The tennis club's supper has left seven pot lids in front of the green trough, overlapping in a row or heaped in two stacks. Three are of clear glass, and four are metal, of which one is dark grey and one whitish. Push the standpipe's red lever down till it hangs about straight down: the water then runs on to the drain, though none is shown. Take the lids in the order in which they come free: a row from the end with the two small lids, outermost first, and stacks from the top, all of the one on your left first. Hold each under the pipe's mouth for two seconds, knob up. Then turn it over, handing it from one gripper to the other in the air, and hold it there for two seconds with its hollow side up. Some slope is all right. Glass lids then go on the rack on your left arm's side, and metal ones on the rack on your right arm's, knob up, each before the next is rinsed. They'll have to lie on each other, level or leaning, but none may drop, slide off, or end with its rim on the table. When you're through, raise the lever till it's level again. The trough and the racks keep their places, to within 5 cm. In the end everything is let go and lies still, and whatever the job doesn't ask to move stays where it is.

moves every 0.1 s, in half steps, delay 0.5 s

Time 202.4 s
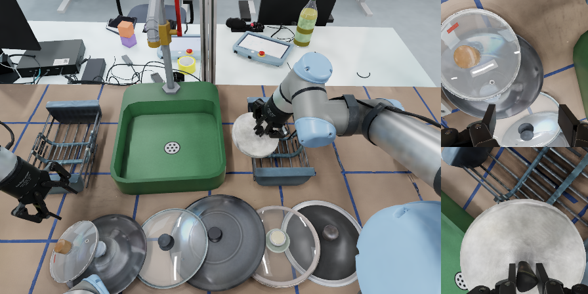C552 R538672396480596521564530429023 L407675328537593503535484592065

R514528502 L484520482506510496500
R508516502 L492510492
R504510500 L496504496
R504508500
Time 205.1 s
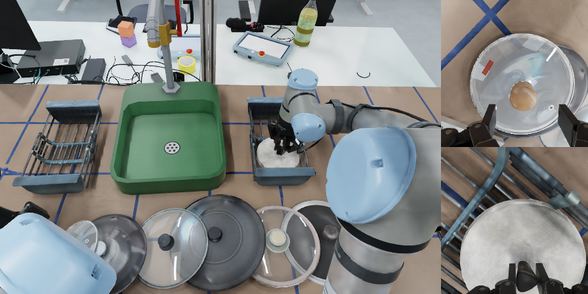C552 R558704401499600501567502426022 L394691314546589504558466574065

hold
hold
R500498500500500500528 L508514500
R500498502500500500528 L514528500
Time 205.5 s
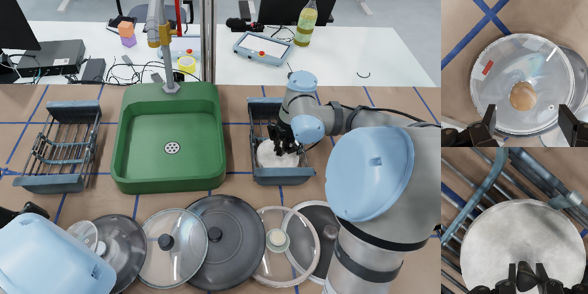C552 R558705401499600501567502426022 L394691314546589504558466574065

R500498502500500500528 L528550502500500498500
R500496502500500500528 L540570502500500496500
R500482502500500500519 L544572502
R500466502500500500506 L542570502
R500434500 L532552502500500498460
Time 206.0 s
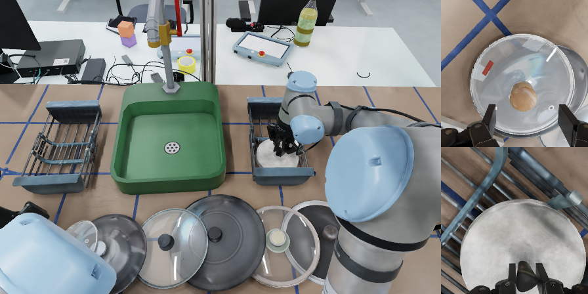C552 R558705400499600501567502426022 L394691314546589504558466574065

R500404502 L522536502500500498460
R500402500 L512518500500500498460
R500406500 L506506500
R500432500 L502500500500500498460
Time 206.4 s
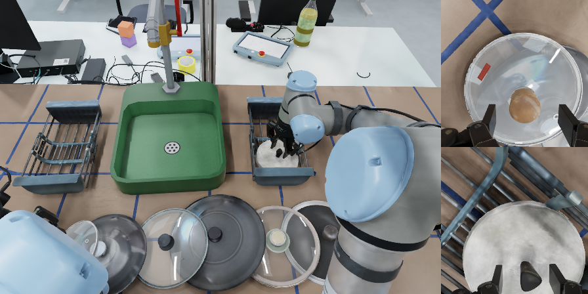C552 R558705401499600501567502426050 L398698314547588504558466574065

R500456500 L502500500500500500462
R500474500 L502500500500500500463
R500486500 L502500500500500500463
R500494500 L502500500500500500463
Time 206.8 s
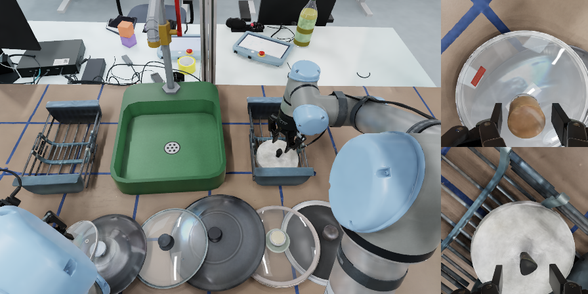C552 R558696401499600501567501426050 L401703314547588505557465574045

hold
hold
R500504500
R500504500
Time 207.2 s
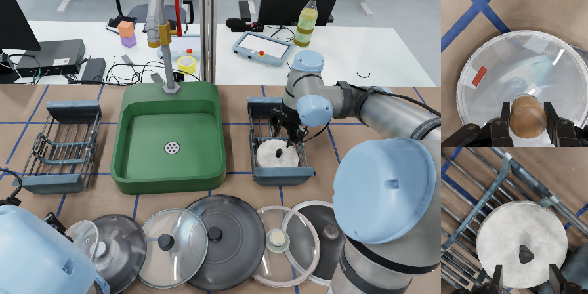C552 R558689401499600501567502426050 L401703314548588505557465574036

R500504500
R500504500
R500504500
hold
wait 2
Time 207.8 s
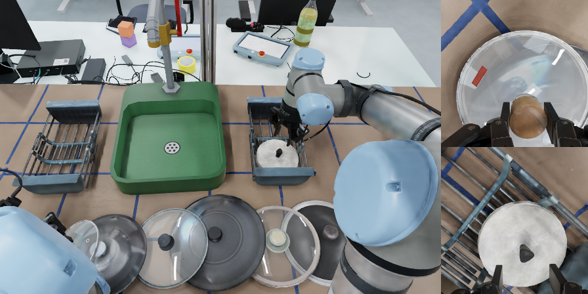C552 R558688401499600501567502426050 L401703314548588505557465574036

hold
hold
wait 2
L498482500
L498466500
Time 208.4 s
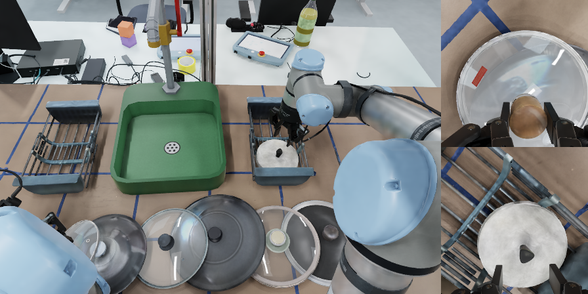C552 R558689401499600501567502426050 L401703314548588505557465574036

L506428518
L516394534
L539392580500500504490
L561400620502498508490
L579416655502498510490
L591430679504496510490
L598440691504496510490
L602444697504496510490
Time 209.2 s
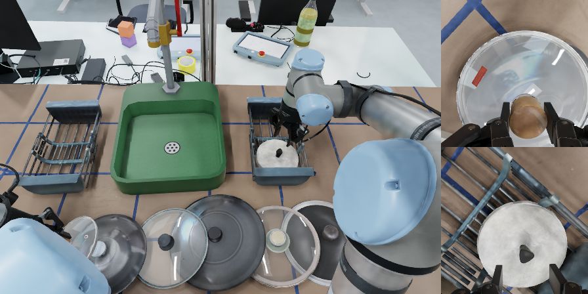C552 R558689401499600501567502426050 L402696316548588504557465574036

L604448699504496510490
L606450701504496512490
L606450701504496512490
L606450703504496512490
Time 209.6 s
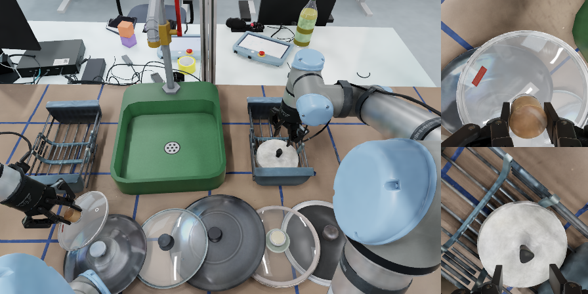C552 R558689401499600501567502426050 L409686332544590505558467575036

L606450701504498512490
L606450701506498510490
L604452701506498510490
L604452701506496510490
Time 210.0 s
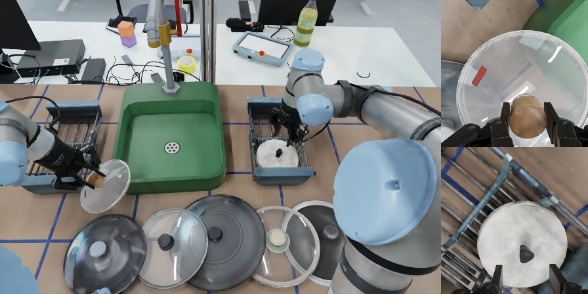C552 R558689401499600501567502426050 L421679356540591507558469575037

L600454693504496510490
L597456683504496510490
L579464651502496510490
L565470621502498508490
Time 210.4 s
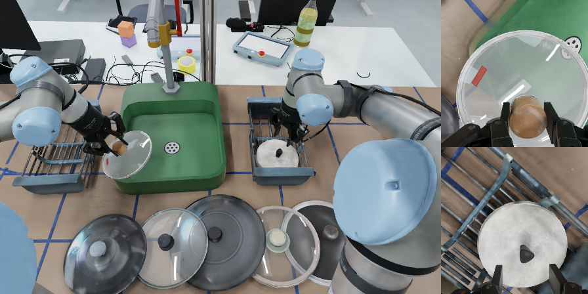C552 R558689401499600501567502426050 L433673380535593508559471575037

L543480580
L526488548
L514494526
L508496512
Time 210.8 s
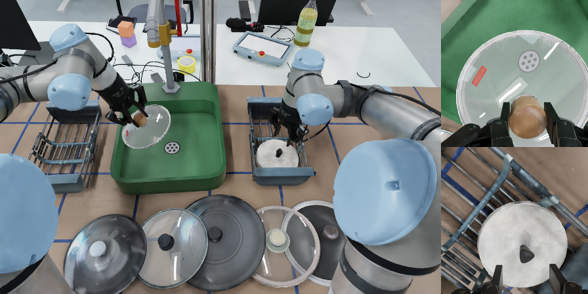C552 R558689401499600501567502426050 L445668403531594511559472576037

L504498506
L502498504
hold
hold
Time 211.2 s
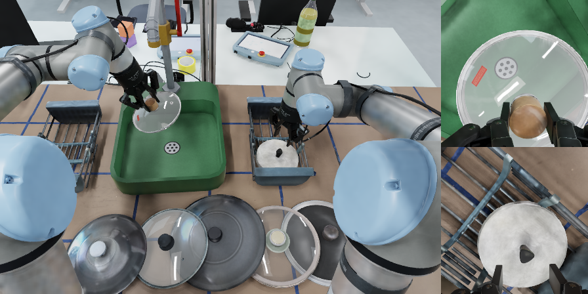C552 R558689401499600501567502426050 L451665414529595511559473576037

hold
hold
hold
hold
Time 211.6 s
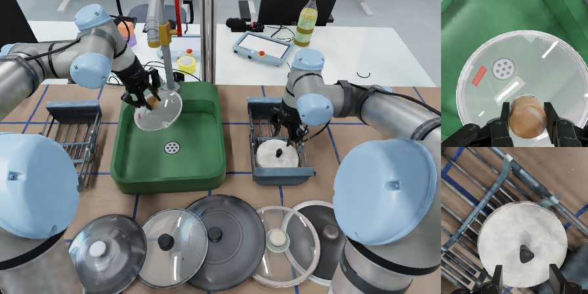C552 R558689401499600501567502426050 L452665415529595512559473576037

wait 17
R488488496498506500495 L510494486510496496490
R474476492496510498495 L518490474518494490490
R442444486490526498495 L536480444536488482490
R414414481486538498490 L553470420552484474490
R384386473482552496500 L565464403562480468490
R362366467478562496500 L571460391570478465490
R348352463476570496500 L573458387572478465490
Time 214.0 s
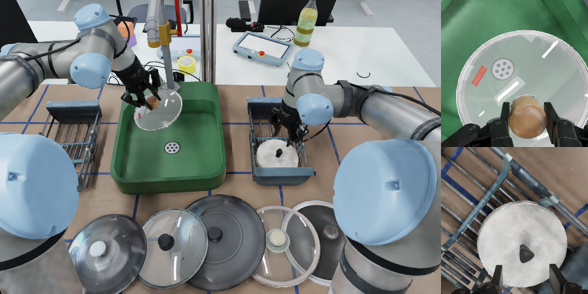C552 R557688401499600501566501425050 L452664415529595513559472576037

R340346461474572496505 L573456387572478465490
R336344459474574494505 L571456387570478465490
R334342457472576494505 L569458389568480467490
R332342457472576494505 L567458393564480467490
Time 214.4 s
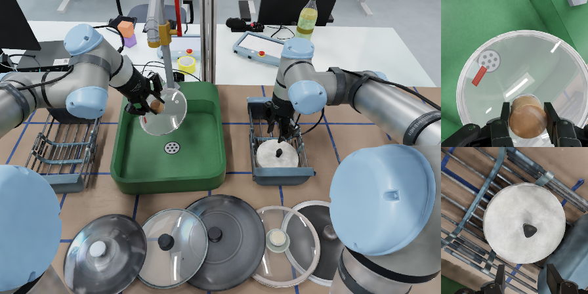C552 R548680398499600495555496417043 L457661408536588532551453572037

R332342457472576494500 L565458395564480467490
R332342457472576496500 L563458396562480468490
R332342457472576496500 L561460396562480468490
R338356457474572496500 L555464406556482470490
